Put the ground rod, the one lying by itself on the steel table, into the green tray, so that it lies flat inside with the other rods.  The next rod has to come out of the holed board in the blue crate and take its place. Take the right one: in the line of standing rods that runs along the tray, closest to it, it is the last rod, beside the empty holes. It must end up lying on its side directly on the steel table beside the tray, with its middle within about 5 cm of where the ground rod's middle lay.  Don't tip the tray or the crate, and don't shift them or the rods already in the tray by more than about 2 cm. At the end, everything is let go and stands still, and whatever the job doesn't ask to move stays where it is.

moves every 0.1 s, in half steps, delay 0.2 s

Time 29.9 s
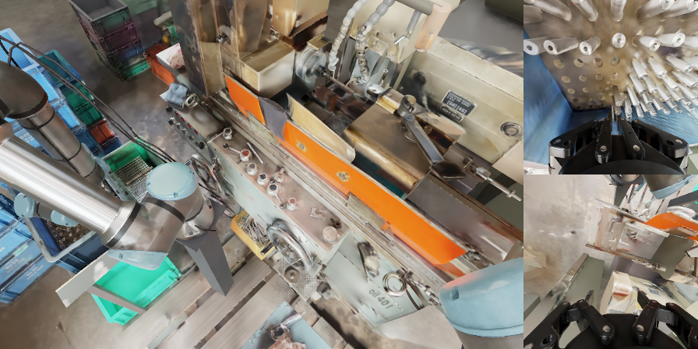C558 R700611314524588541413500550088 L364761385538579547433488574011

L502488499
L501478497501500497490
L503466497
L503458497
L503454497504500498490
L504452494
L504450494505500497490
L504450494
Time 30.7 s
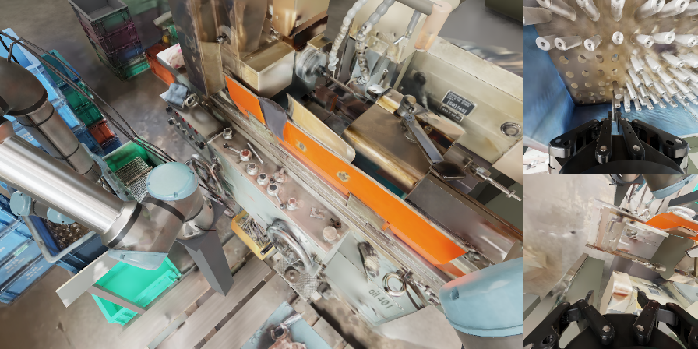C558 R700611314524588541413500550088 L364756385539579548433489574011

L503450497
L503450497503500497490
L503450497
L505450496503500497490
L504450494
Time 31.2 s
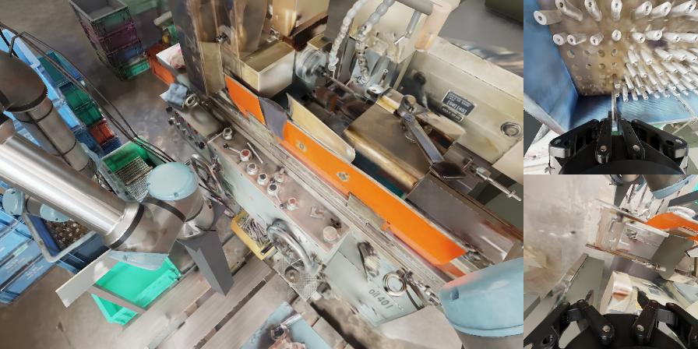C558 R700611314524588541413500550088 L365749385541577549433489573011

L504450494505500496490
L502450495
L503450497
L501450497
L499450498
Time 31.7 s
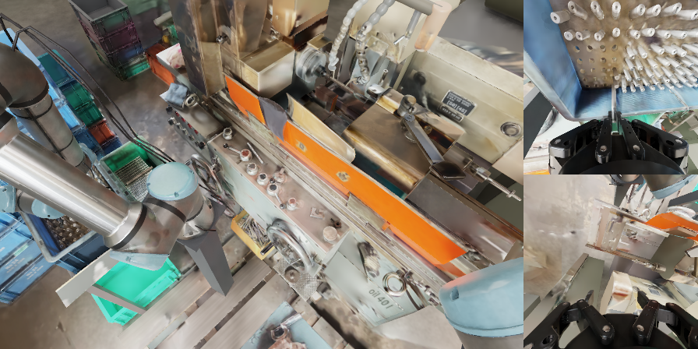C558 R700611314524588541413500550088 L366742384542576550433489573011

L499450498
L500452500
L500452500
L500452500
L500452500494500507490
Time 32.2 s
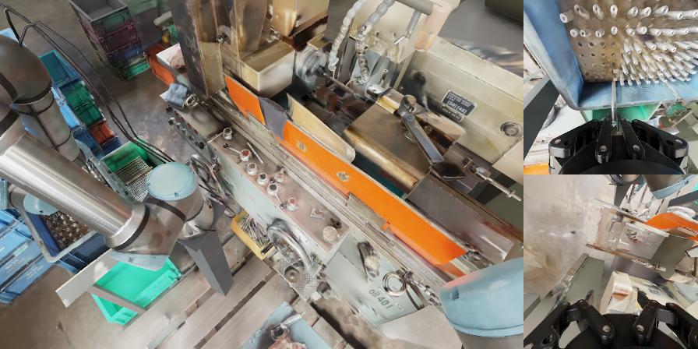C558 R700611314524588541413500550088 L366735384543575550433489573011

L498450501489498509490
L496452502478498519490
L495454503468496526490
L491458504460496532490
L490460507455494536490
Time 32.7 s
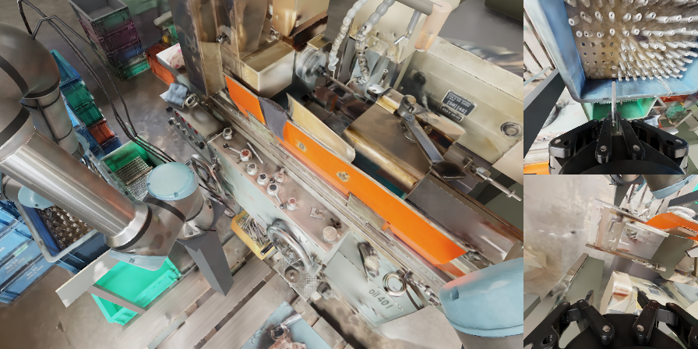C558 R700611314524588541413500550088 L366727384540579547433490574011

L488462508454494539490
L488464508452494540490
L487464510452496540490
L485464511450496540490
L484462514452498540490
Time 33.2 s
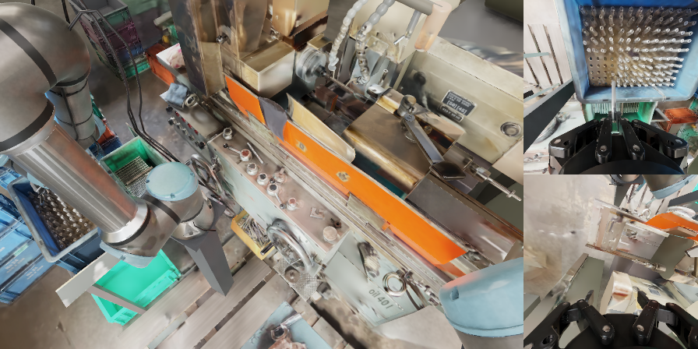C558 R700611314524588541413500550088 L365722384525592530433495574011

L483460515454498539490
L486470513465500529490
L489478509477500522490
L494486505488500512490
L497492503494500507490
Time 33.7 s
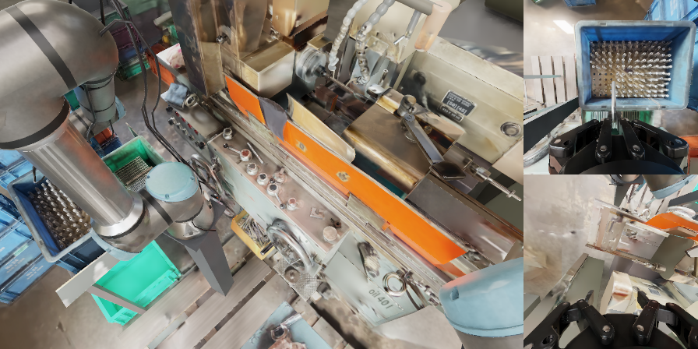C558 R700611314524588541413500550088 L362717386504600504433500574011

L498496501
hold
hold
L492498517
L473498561
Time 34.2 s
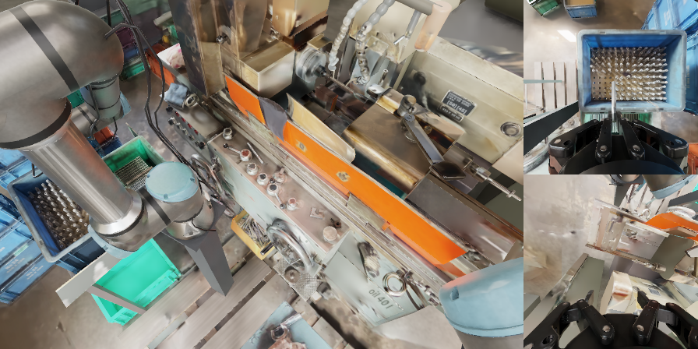C558 R700611314524588541413500550088 L361716387500600500433500574011

L446498626
L422504703
L410514773500498500490
L429514729
L438526762
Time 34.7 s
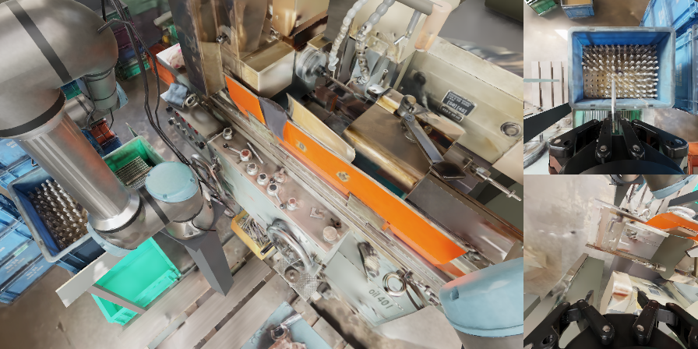C558 R700611314524588541413500550088 L356715400500600500433500574011

L452538778
L466534723
L478544730
L491546711
L498542677
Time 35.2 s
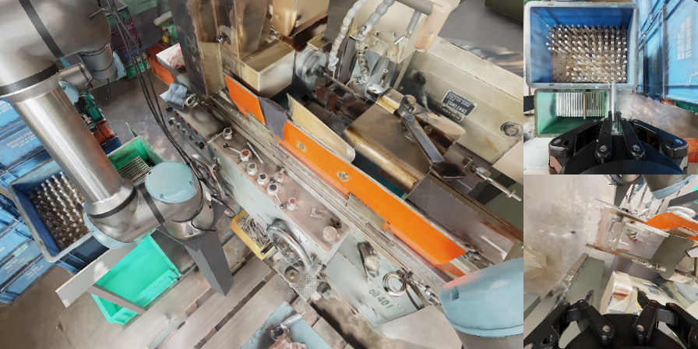C558 R700611314524588541413500550088 L346718439499600500432500573011

L501532627
L500522577
L501514539
L499508518
L500506509
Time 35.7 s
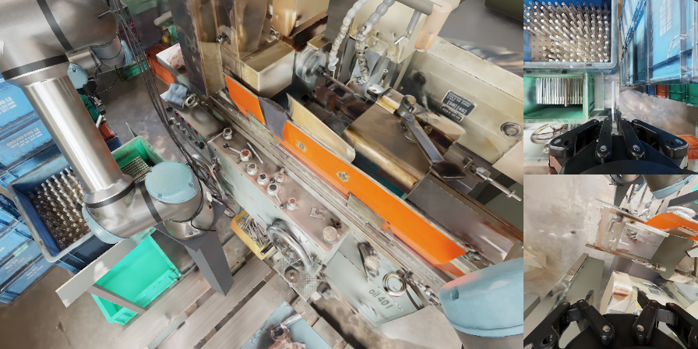C558 R700611314524588541413500550088 L346723462499600500432500573011

L500504504
L499504503
hold
hold
hold
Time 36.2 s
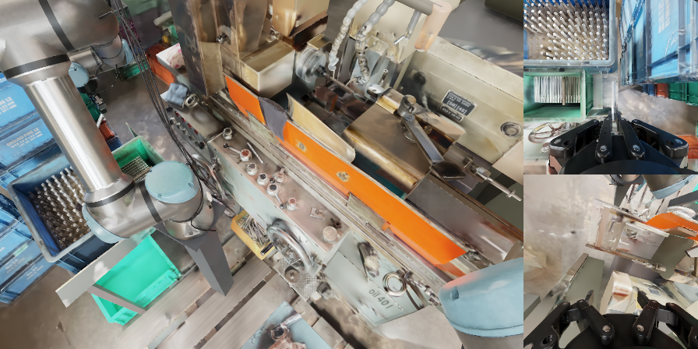C558 R700611314524588541413500550088 L346724464500600500432500573011

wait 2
L495522498
L488580499
L480654496
L476718487
L480746476
L485720472
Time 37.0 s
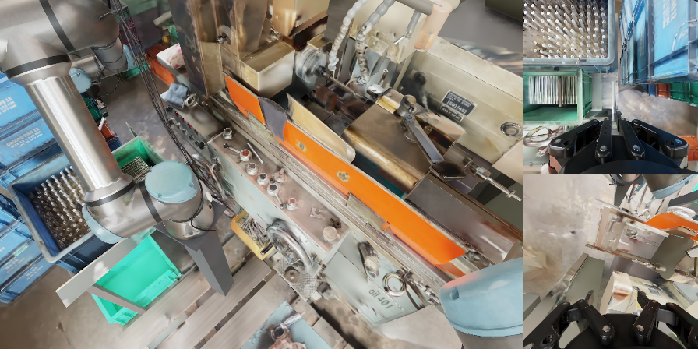C558 R700611314524588541413500550088 L344733464500600500432500573011

L492658477
L494598483
L498552490
L498524496
L499510498
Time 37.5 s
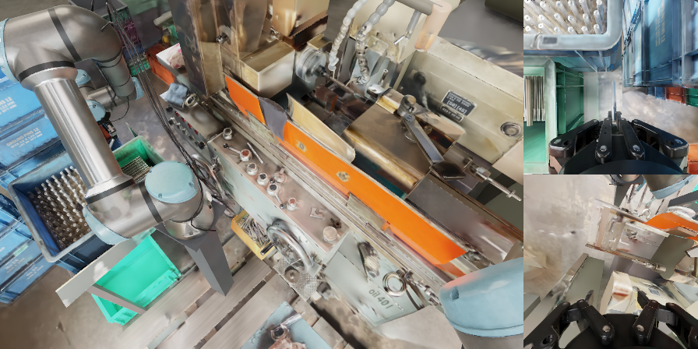C558 R700611314524588541413500550088 L342761461500600500432500573011

L500504500
hold
hold
hold
L497510499
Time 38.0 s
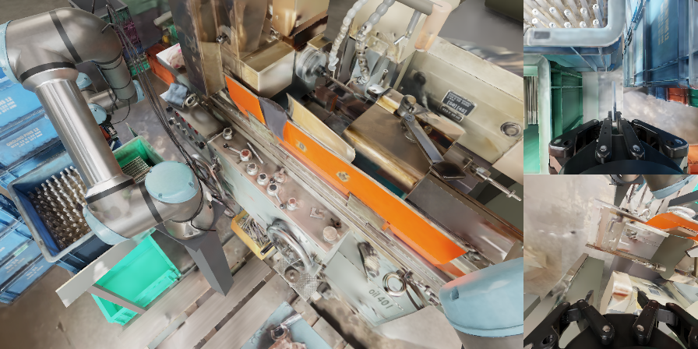C558 R700611314524588541413500550088 L342764461500600500432500573011

L497520497
L500530500
L501536502
L508536507502498499490
L515534513
L520532519503498497490
L523532522504500494490
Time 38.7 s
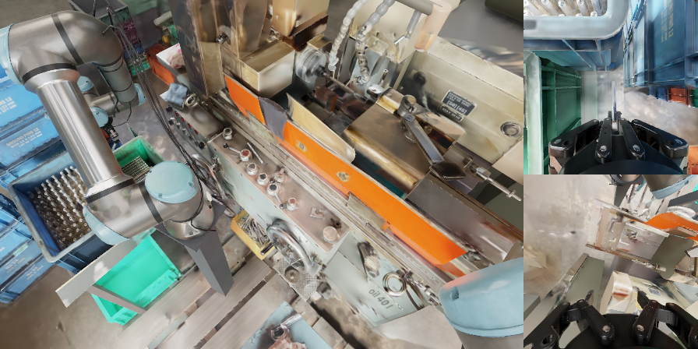C558 R700611314524588541413500550088 L342768461500600500432500573011

L525534521506500493490
L525536521507500492490
L523536520507500492490
L523538520508500490490
L522538519508500490490
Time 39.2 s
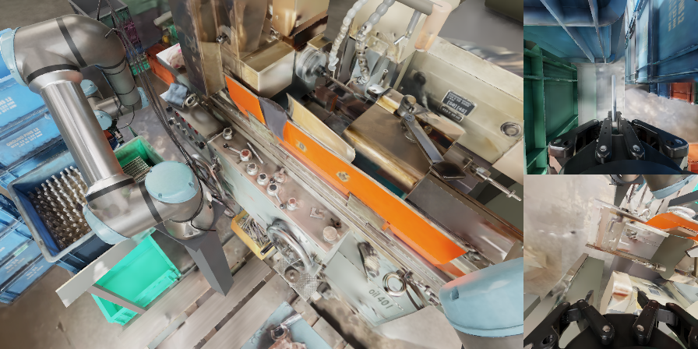C558 R700611314524588541413500550088 L345772463502600502431500573012

L519538518508500490490
L518538516507500490490
L515538513507500492490
L511530510506500493490
L510530508505500496490
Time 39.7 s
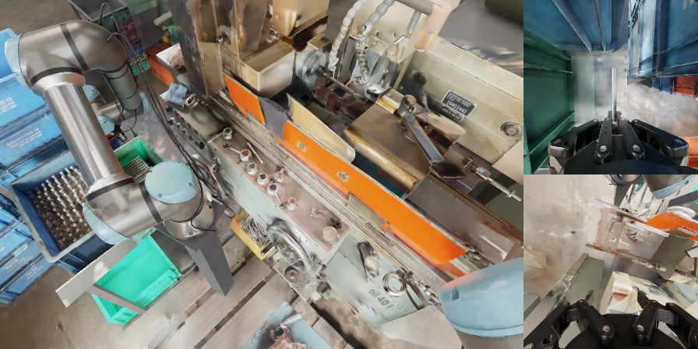C558 R700611314524588541413500550088 L348778467507600506431500573011

L508528507
L507526506
L506520504
L506520504
L506518504
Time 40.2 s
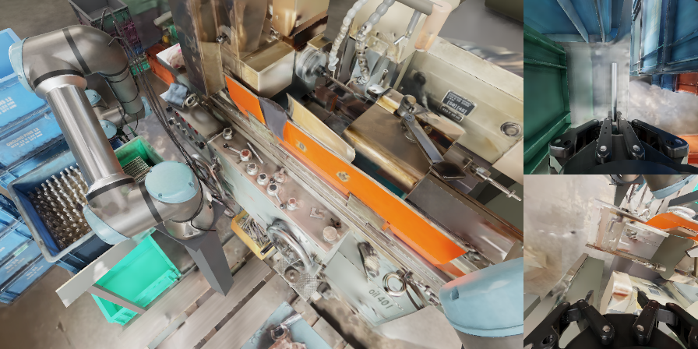C558 R700611314524588541413500550088 L349783468509599509431500573011

L507520506501500497490
L506518504
L504516505
L504514505
L503514503
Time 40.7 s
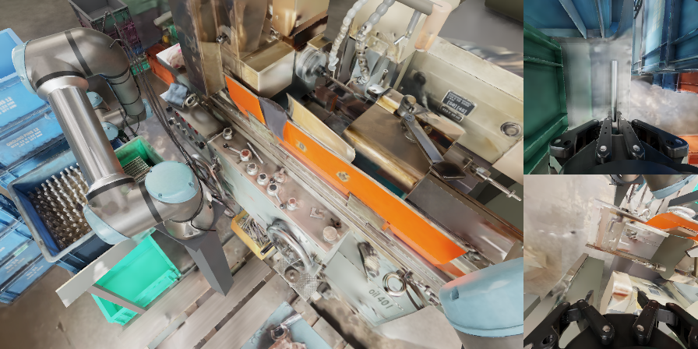C558 R700611314524588541413500550088 L350786468510599509431500573011

L503512503
L503510501
L503508501
L503506501500500500519
L503504501500500500519
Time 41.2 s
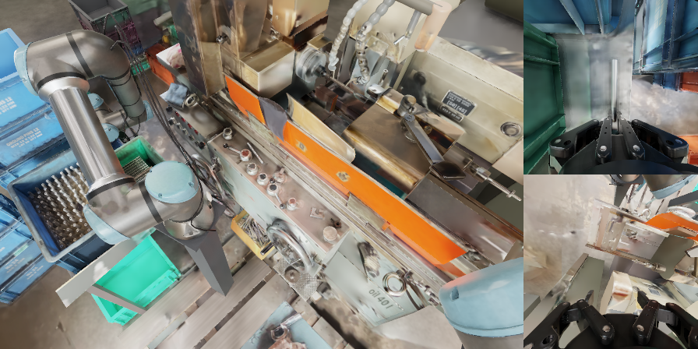C558 R700611314524588541413500550088 L350788468510599509431500573011

L503502501500500500519
L503502501500500500519
L503488501500500500513
L501476502
L501476502
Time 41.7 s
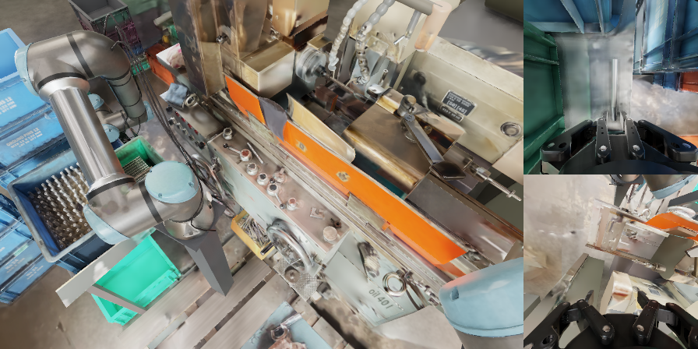C558 R700611314524588541413500550088 L350788469510599509431500573030

L501478502
L501486502
L500490500
L498494501
L498494501
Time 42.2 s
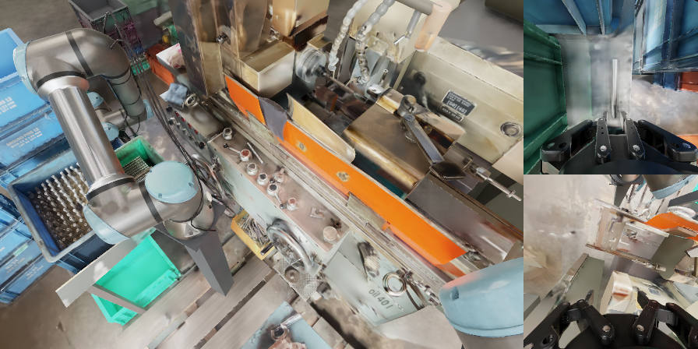C558 R700611314524588541413500550088 L351786469510599509431500573030

L498496501
hold
hold
hold
L497480499
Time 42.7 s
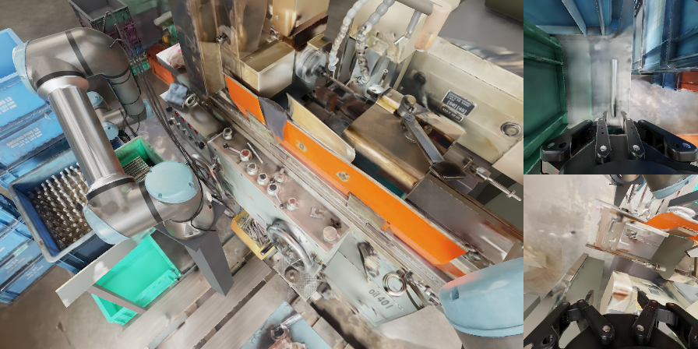C558 R700611314524588541413500550088 L351785469510599509431500573030

L496430500495500504500
L491362495491500509500
L491298486486500513500
L496258473483500516500
L502254462484500518500
L506296460487500515500
L507358468492500510500
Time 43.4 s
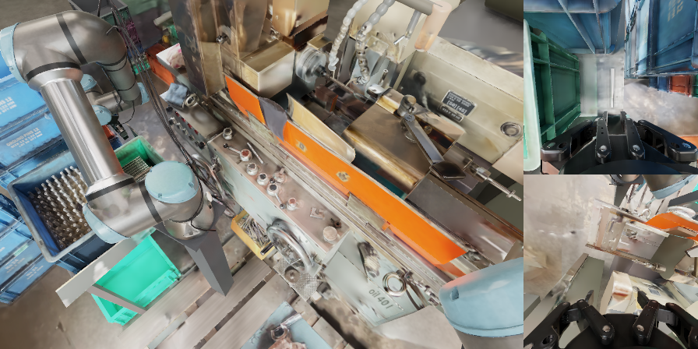C558 R700611314524588541413500550088 L349764468506600504431501573030

L506416480496500506500
L504456489
L502480495
L501492497
hold
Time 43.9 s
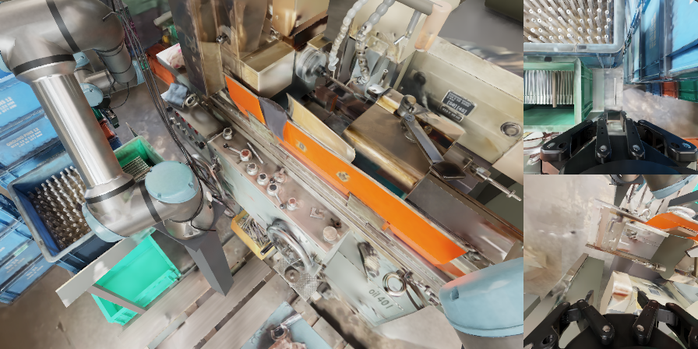C558 R700611314524588541413500550088 L350743463500600500431500573030

hold
hold
hold
hold
hold
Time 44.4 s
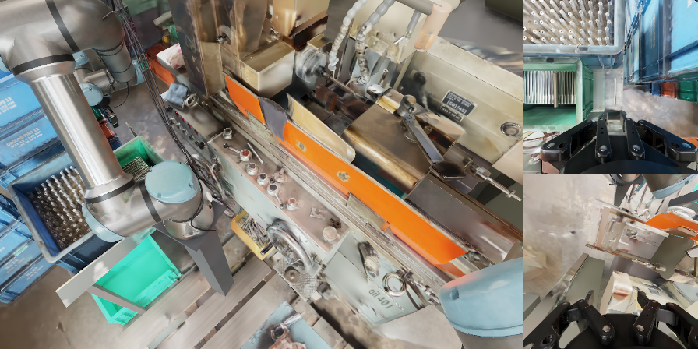C558 R700611314524588541413500550088 L350742463500600500431500573030

hold
hold
hold
hold
hold
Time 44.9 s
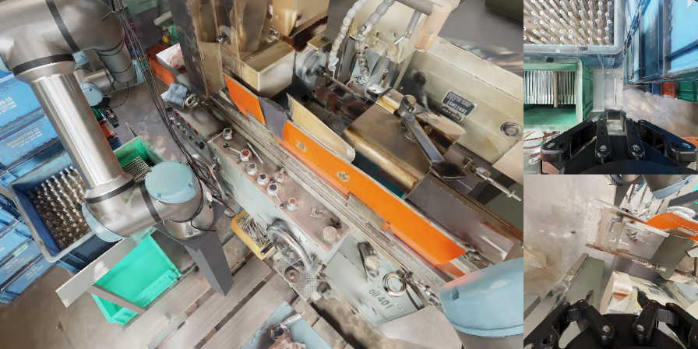C558 R700611314524588541413500550088 L350742463500600500431500573030

hold
hold
hold
hold
hold
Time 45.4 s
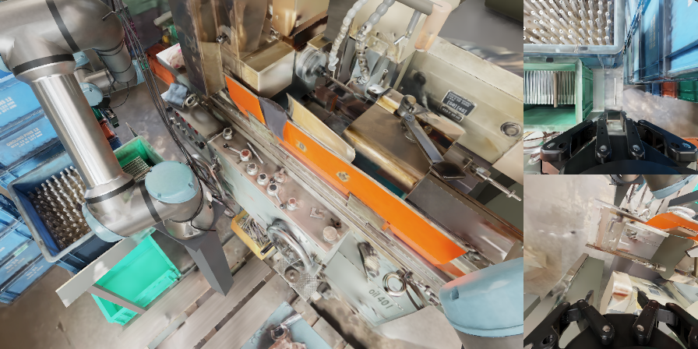C558 R700611314524588541413500550088 L350742463500600500431500573030

done
